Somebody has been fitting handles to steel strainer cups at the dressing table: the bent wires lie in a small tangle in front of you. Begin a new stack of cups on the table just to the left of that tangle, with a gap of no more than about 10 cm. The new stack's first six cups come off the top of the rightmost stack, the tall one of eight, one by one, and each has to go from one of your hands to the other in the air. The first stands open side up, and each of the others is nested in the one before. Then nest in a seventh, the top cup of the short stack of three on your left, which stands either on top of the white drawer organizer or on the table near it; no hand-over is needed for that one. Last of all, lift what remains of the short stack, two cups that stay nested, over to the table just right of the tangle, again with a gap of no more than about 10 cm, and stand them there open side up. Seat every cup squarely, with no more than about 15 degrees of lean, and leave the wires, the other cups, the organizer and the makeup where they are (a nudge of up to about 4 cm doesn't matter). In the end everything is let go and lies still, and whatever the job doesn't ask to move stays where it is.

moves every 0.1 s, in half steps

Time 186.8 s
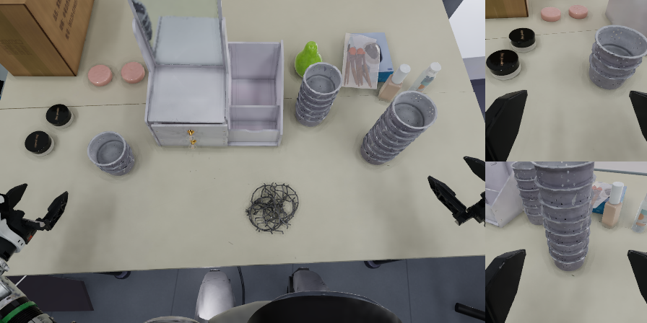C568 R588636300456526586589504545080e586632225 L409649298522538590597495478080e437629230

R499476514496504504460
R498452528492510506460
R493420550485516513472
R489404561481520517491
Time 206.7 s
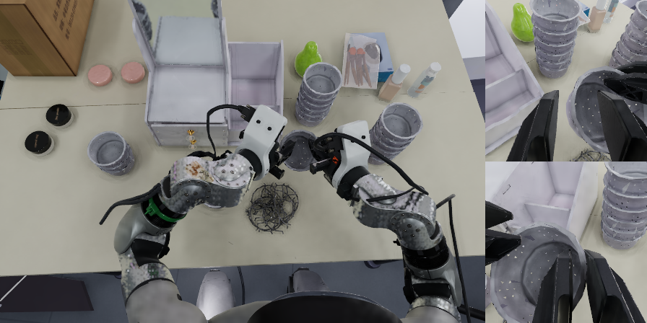C568 R530639316461543582592516536010e574639252 L522635316562546563575489434030e459632271

L513534517
L507526518
L511522509
L506512506
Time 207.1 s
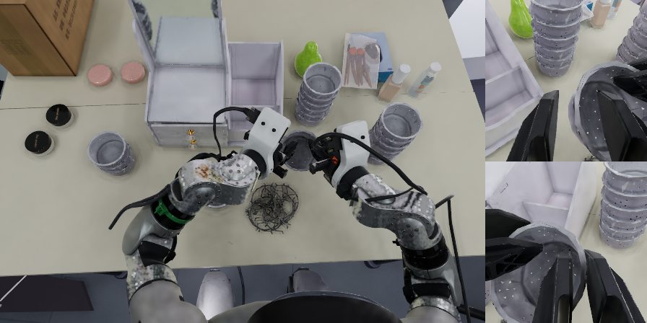C568 R530640316462543582592515535010e574639252 L523640319561546564575490435030e461635270

L504504504
hold
hold
hold
hold
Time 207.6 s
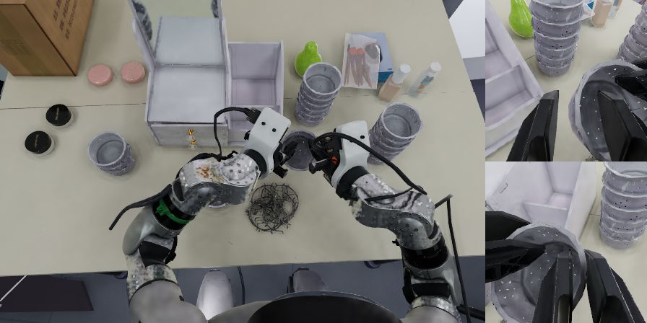C568 R530640316462543582592515535010e574639252 L523641319561546564575490435030e461635270

hold
hold
hold
hold
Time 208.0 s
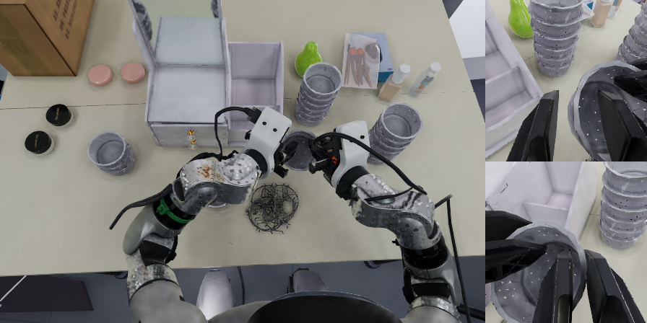C568 R530639316462543582592515535010e574639252 L524640319561546564575490435030e462635270

hold
hold
L500500500500500500470
L500500500500500500470
L500500500500500500484
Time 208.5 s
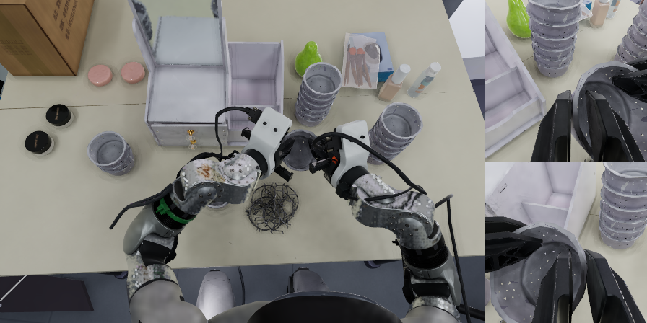C568 R531640316462543582593515535010e574639252 L524640319562546564575490434011e462635270

L498500500500498500490
L498500500500498500490
L498500500500498500490
hold
hold
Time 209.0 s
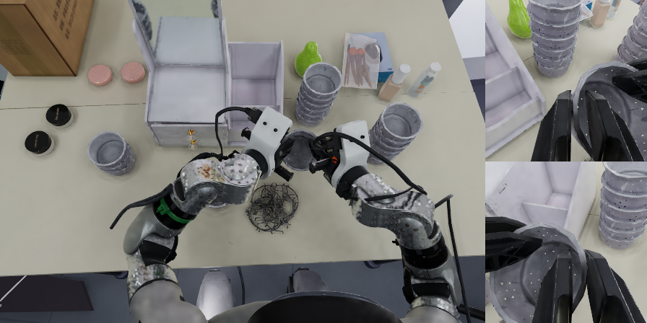C568 R531640316462543582593515535010e574639252 L524640319562546564575490435011e462635270

hold
hold
R500500500500500500520
R500500500500500500520
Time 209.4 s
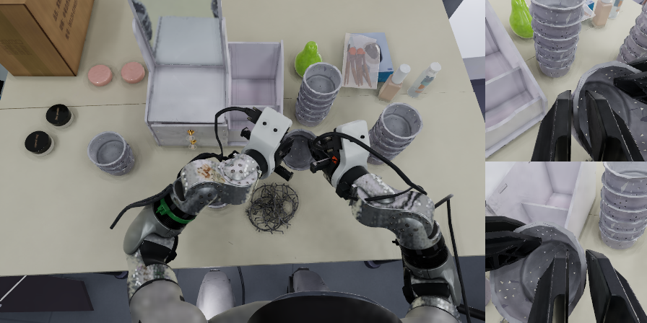C568 R530640316462543582592515535020e574639252 L524640319561546565576491436011e462635270

R500500500500500500515
hold
hold
hold
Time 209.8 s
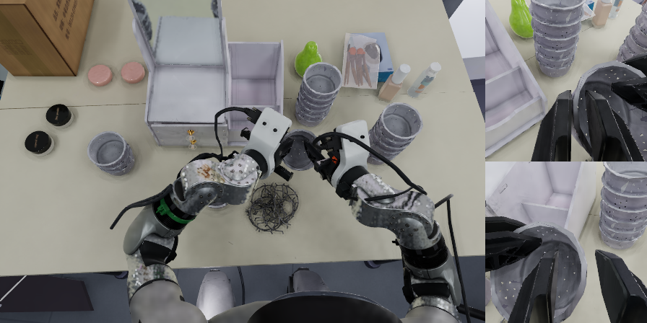C568 R530640316462543582592515535028e574639252 L524640319561546565576490435010e462635270

hold
R506488494
R509476487
R515458477
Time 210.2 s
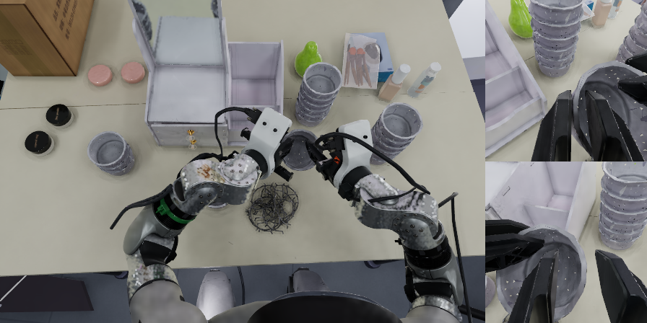C568 R531637315462543582592515535028e575638252 L524640319561546565576490435010e461635270

R520448473
R529450476 L477508487498500498490
R535456482496500502500 L452514475496498494490
R570474506488508505500 L423522456491498490490
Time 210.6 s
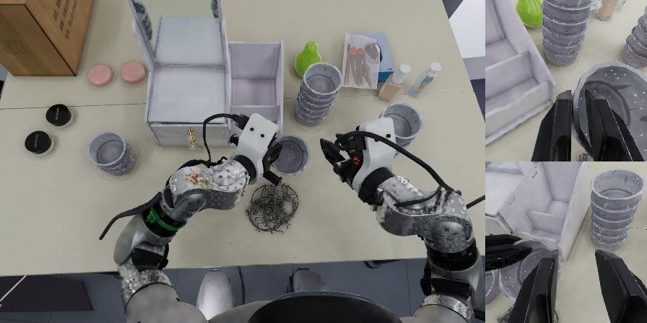C568 R537629312462543582593514535028e580632253 L517644316560547564577488437010e456636265

R602486526480514505500 L413518445489502487490
R627498541476520507500 L405524441482504493490
R631498543476520507500 L407524441476506495490
R637502544476522507500e524442503 L419524451472506502490
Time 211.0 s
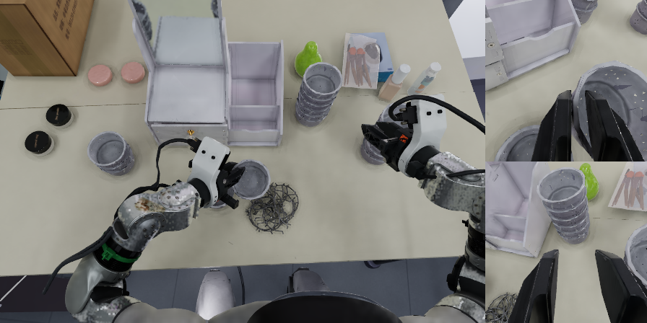C568 R556627319468552579595521524028e585624252 L499651306561555557577478440010e443633250

R643506542474524505500 L431524458472506504490
R632512535476522503500 L454518471476504503490
R618518527476518503500 L465518480480502505490
R591518517480516501500 L483508489490502501490
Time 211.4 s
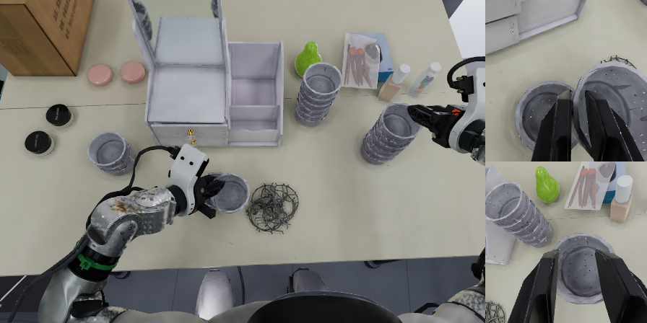C568 R574627325473559576596526513028e588613254 L491654302561562549576473441010e438628246

R573516510486514501500 L490506495494500500490
R542516504490508501500 L494504498
R526506501496506500500 L494502500
R514502499 L494502500
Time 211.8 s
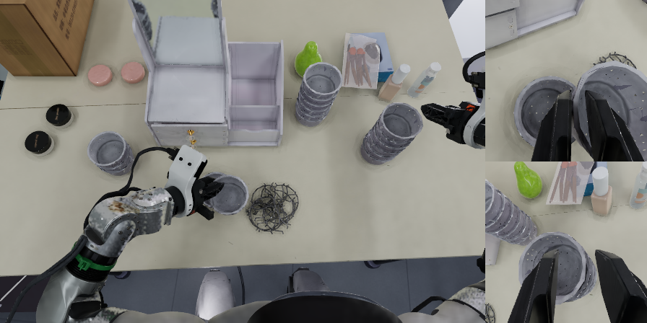C568 R582629327476565572596527507028e587609256 L490654301562563547575471441010e438628245

R512498497 L494504500
R510496497 L496504500
R510496499 L496504500
R508498500
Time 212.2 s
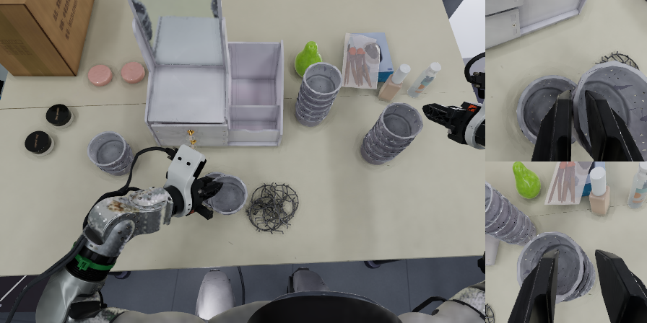C568 R583629327477565573596527506028e587609256 L490654301561564547576471442010e438628245

R506498500
hold
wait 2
R498510504500500500509 L487504513498500502491
R494522506500500500509 L474506528
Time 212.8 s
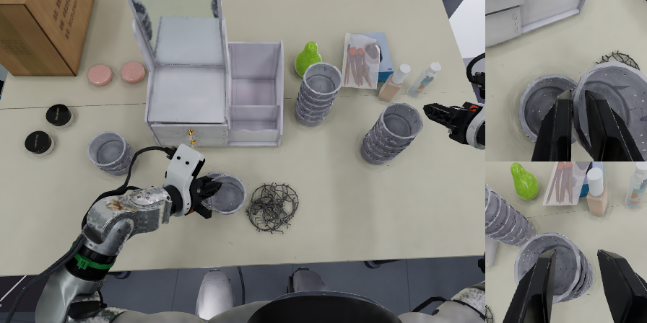C568 R583630327478565573596527505034e587609256 L489654302561564547576470442010e438627246

R492532508500500498505 L464510538496500504491
R490532509 L464512536
R490518509 L473510526
R490516509 L485518513
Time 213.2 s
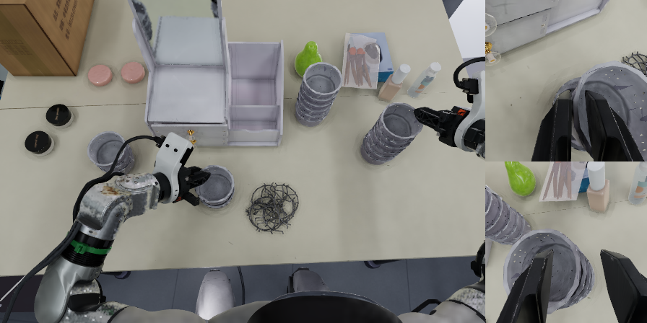C568 R582635328478565573596527505037e587612256 L483657307560566545576470443010e438626248

R490520507 L496518508
R490522507 L500520506
R494514504 L502514502
R494510504 L502512502
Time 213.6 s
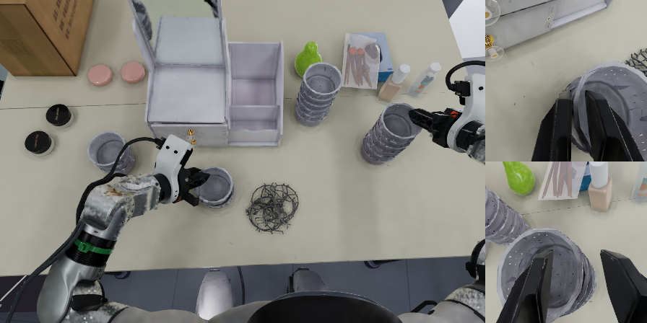C568 R581637329478565573596527505037e587614256 L483660307560566545576470443010e438627248

R494512502 L502512502
R492516502 L502516502
R490518505 L502516502
R490516505 L502514502
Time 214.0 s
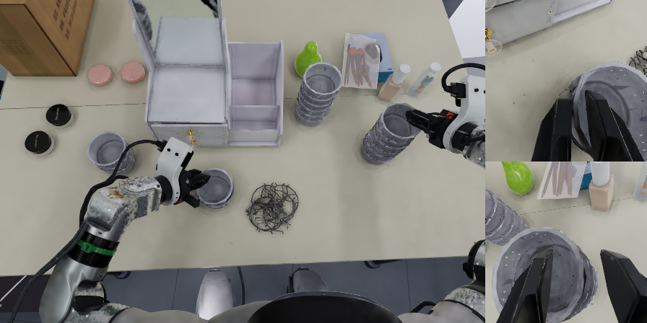C568 R581639329478564573596527505037e586615256 L483662307560566545576470443010e438628248

R494510502 L502508502
R496506500
R496506500
R496504500
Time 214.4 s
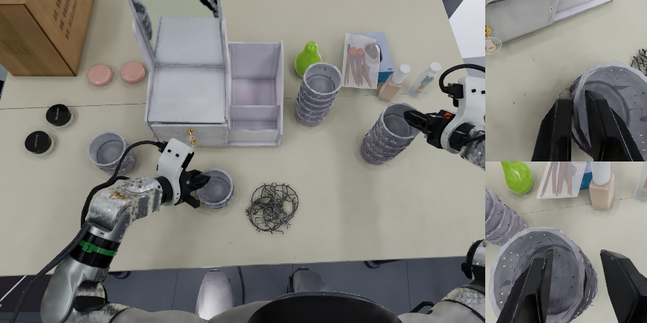C568 R581640330478565573596527505037e586616256 L483663307560566546576471442010e439629247

R496504500
R496504498
R496502500
hold
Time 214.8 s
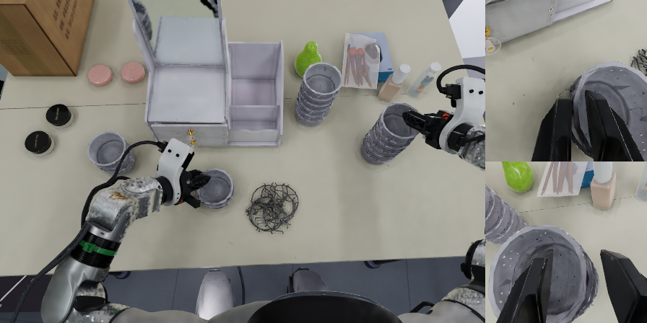C568 R580641330478565573596526505037e586616256 L483663308560566546576471442010e439629247

hold
hold
hold
R500500500500500502463 L500498500500502500521
R500500500500500502463 L500498500500502500521
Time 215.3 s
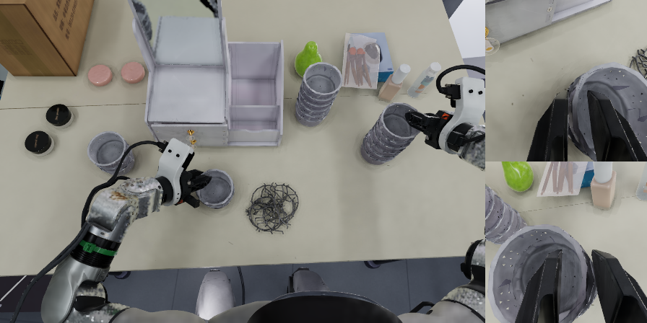C568 R580641330478565573596526505023e586616256 L483663307560566545576470442014e439629247

R500500500500500500477 L500500502500500500515
R502500498500500500490
R500500498500500500490
R500500498500500500490
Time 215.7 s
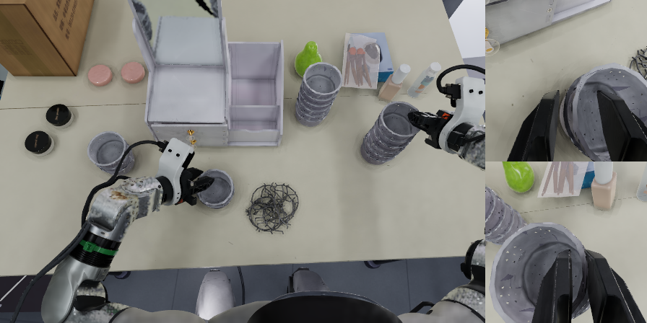C568 R580641330478565573596527505010e586616256 L483663308560566545576470442029e439629248

hold
L494486500
L490474499
R502496500 L482454497
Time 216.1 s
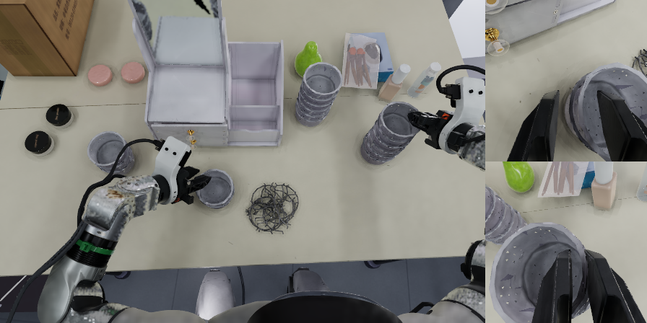C568 R580641330478565573596527505010e586616256 L481661308559567546577472443029e438627248

R500490500 L484438497
R502482500 L488442499
R500472502 L496454496
R498460502 L516456501506502494500
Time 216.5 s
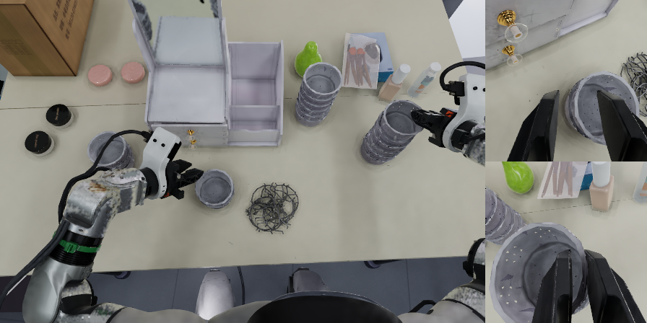C568 R580638329479565573597525505010e586614257 L479653308559566546577472442029e436622248

R498456502 L532448506514500493500
R498450500 L555446509520500491500
R496448500 L564450506520500491500
R463462490504494502490 L569452508522498491500
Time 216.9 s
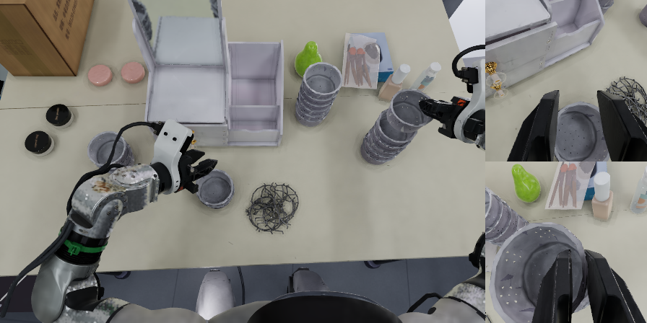C568 R580630330479565573597525505010e586611258 L487644311561558554576476440029e438624251

R433474482510490501490 L567454508522498491500
R396494476518482501490 L568458506520500491500
R384506475524480501490e493574476 L568460506518500493500
R380514475528482498490e487576475 L572466506516500495500
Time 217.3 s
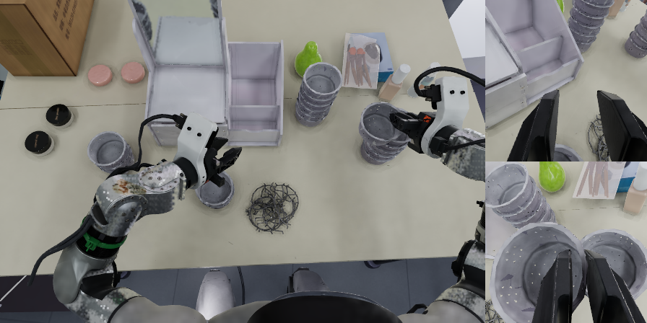C568 R565634324474561575596523514010e584621256 L499635313563547563576481438029e442628257

R378514477528482498490 L575472508516500497500
R370512475528480500490 L577484508510502501500
R378516473526482499490 L575488508508502506500
R390516474524484497490 L567500508502502508500
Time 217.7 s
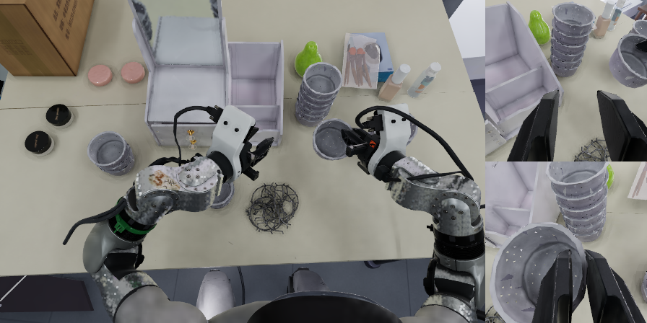C568 R543638319465550579594520529010e579633253 L512630315563541566575488436029e450629266

R403512477522488497490 L559512509497502510500
R427508484516490497490 L544516505495502510500
R445508489512492497490 L532514502494502508500e537506522
R472504496506496498490 L522526505496502506500e529518508
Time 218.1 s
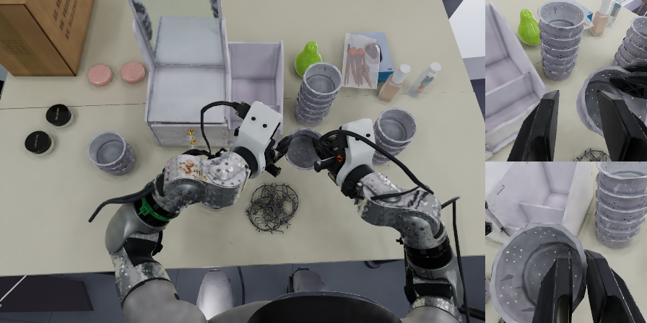C568 R532639317462543582592516535010e574639252 L519632317561545565576490436029e457629271

R484502497 L521534509
R492500498 L513536517
R492500498 L515538513
R492500498 L513528509
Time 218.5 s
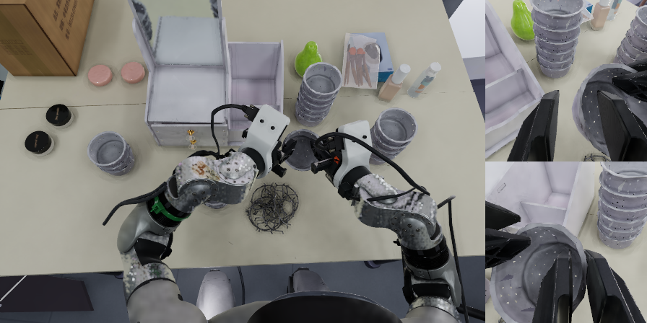C568 R531639316462543582592515535010e574639252 L523638318561546564575491435029e460633271

R492500498 L510522507
R494500500 L508512504
L506506500
L506504498
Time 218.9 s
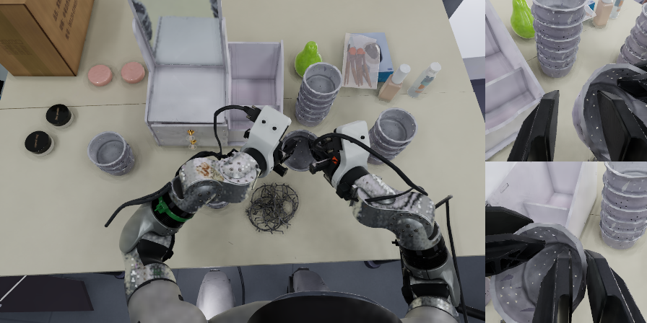C568 R530640316461543582592515536010e574639252 L523640319561546565576491435029e461634271

L506502496
L506502496
L504502496
L504500498
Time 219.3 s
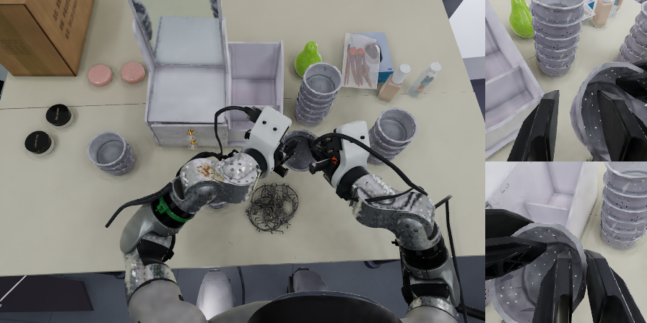C568 R530639316461543582592515536010e573639252 L524640319561546564576491435029e461634270

hold
hold
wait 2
L500498500500500500471
L500498500500500500471
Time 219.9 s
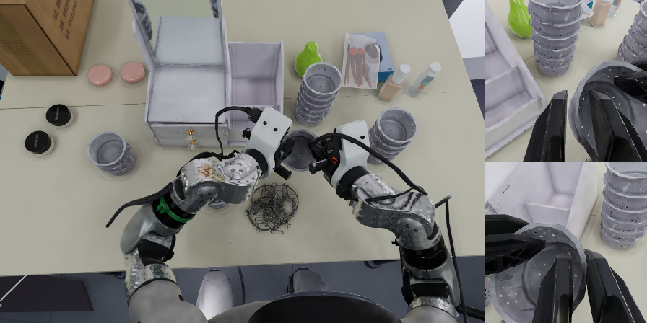C568 R530639316461543582592515536010e573639252 L524641319562546564575490434014e461634270

L500498500500500500484
L498500502500498500490
L498500502500498500490
L498498504500498500490
L498500502
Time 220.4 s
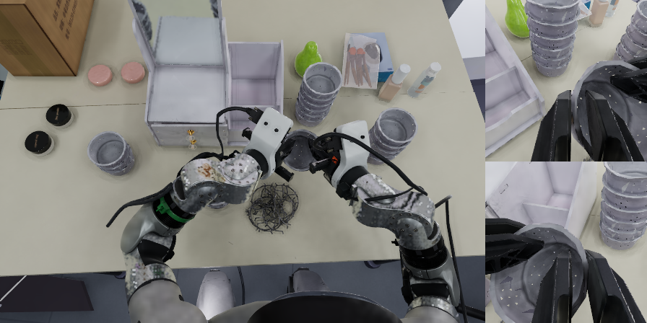C568 R530639316462543582592515535010e573639252 L524640318562546563575490434011e461634271

hold
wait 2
R500500498500500500520
R500500498500500500520
R502500500500500500515
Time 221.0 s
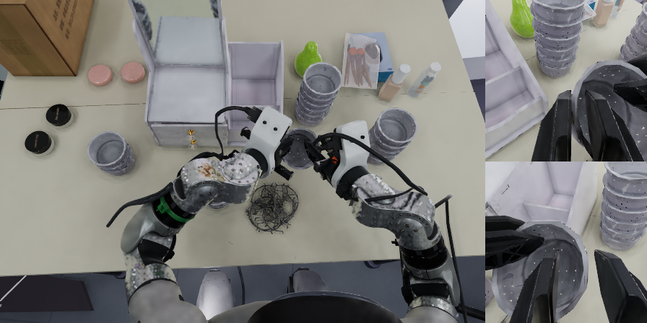C568 R530639316461542582592515536028e573639252 L524640319561546565576491436010e461634271

hold
hold
hold
hold
